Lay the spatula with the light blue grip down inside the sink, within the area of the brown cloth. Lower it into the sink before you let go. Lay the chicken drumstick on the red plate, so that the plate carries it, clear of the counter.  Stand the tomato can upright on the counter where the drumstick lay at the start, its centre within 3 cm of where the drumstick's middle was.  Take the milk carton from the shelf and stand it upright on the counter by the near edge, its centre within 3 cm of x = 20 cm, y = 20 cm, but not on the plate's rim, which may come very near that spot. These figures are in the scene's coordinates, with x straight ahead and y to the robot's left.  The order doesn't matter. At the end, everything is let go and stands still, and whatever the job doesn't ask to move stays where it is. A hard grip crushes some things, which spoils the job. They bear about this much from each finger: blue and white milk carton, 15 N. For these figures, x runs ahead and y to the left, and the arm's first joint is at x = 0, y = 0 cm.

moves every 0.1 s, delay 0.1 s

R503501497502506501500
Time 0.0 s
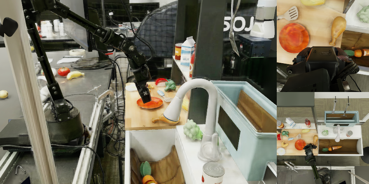C523 R504587430526596507480498598049

R507504493503513502500
R511504491504517501500
R514504490505518500500
R510505492504514501500
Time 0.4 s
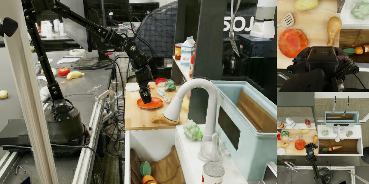C523 R506587427526596507498493600049

R508504493502510500500
R506503496501505499500
R504502498
R504503499
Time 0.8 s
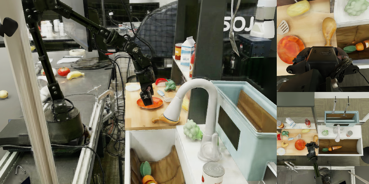C523 R507587426526596507506491599049

R504503498
R503503498
R503503499
R502502499
R502501499
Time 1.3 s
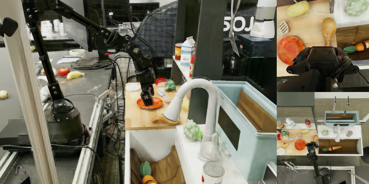C523 R508587426526596507507491599049

hold
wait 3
R510505496498500504500
R519509493496500508500
R529516489494500510500
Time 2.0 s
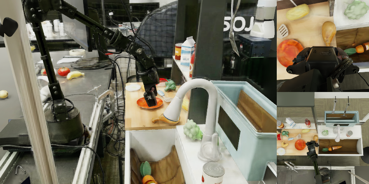C523 R513588425524597505507493599049

R533520487493499511500
R526524490495500508500
R516526494497500504500
R503525497498499503500
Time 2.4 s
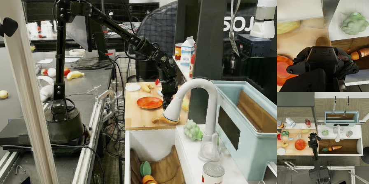C523 R523597421512599499508500600049

R499521499
R497513498499499501494
R497505498499500502494
R497502499499500501488
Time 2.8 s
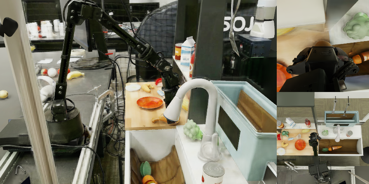C523 R524602422513599499508500600045

R497502499499500501488
R497502499499499502488
R497502499500499501494
R497501499500500501494
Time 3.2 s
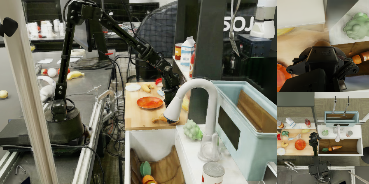C523 R524602422513599499507500600042

R498497500500500501494
R498493499500500501504
R501488500500500499500
R502485500
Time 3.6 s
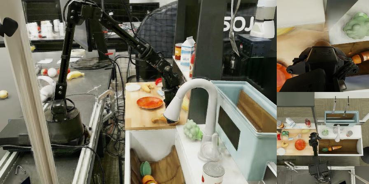C523 R523601421512599498507501600042

R503482502
R502482503502501498500
R504484503502501498500
R504487502
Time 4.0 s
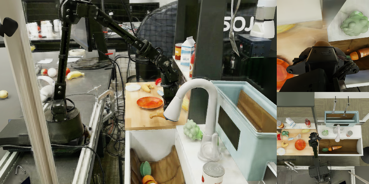C523 R523598421511599498508502600042

R503491502
R503493502
R503494502
R502495502
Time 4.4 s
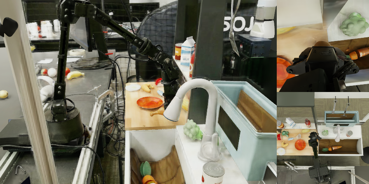C523 R523596421511599498508501600042

R502495501
R503495502
R502496501
R501498501
hold
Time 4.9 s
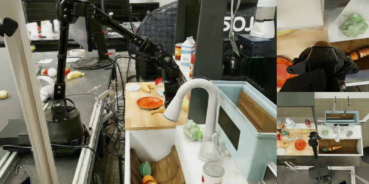C523 R523595421512599499508500600042

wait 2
R496499512499505500500
R492498523499509499500
R484500541499515500500
R478502552498520501500
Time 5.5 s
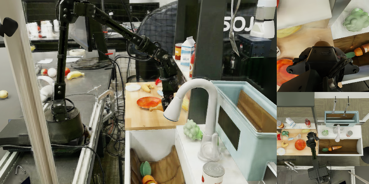C523 R521594429512599497527500596042

R476501557498521500500
R477500558499521499500
R483510542499513500500
R490519528499506499500
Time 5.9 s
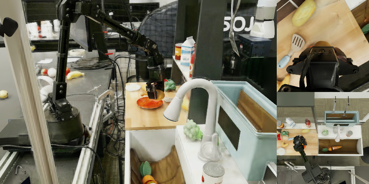C523 R512593450511599494553499585042

R494522510498503500500
R496521501
R497513499
R498507498
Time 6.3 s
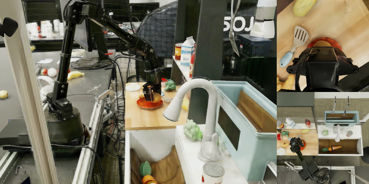C523 R512598452511599493556499583042

R497506498
R497506498
R498505499
R498505499
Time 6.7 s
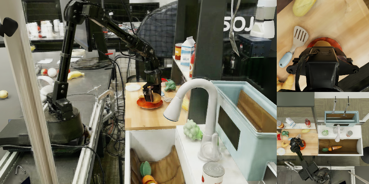C523 R512599452511599493556500583042

R498504499
R498503499
hold
hold
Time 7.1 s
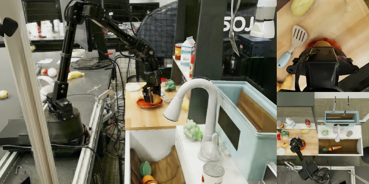C523 R512599452511599492556500583042

hold
R500501500500500501514
R500500500500500501508
R500500500500501501506
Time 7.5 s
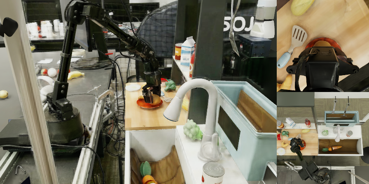C523 R511600452511599492556501583047

hold
hold
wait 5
R499484502501501500500
R498468504502502500500
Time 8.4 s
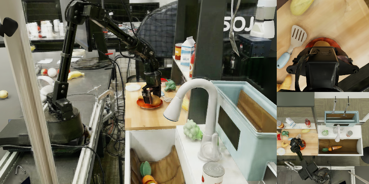C523 R511600451509599491557503582048

R502472519507511500494
R507481535513520499494
R511496543516525498488
R513506547517529496491
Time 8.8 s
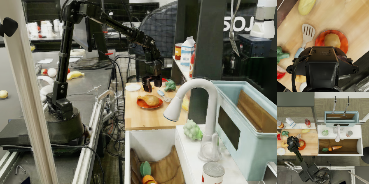C523 R512591460509600502573492568042

R513510541515525495494
R510507534512520494500
R507504523508514495500
R504502516505508497500
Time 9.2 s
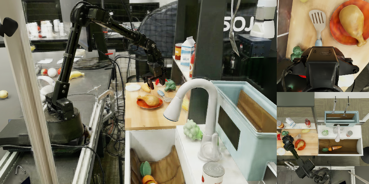C523 R517595474518597517592477533036

R503500509502503498500
R502498505
R501497503
R501497502
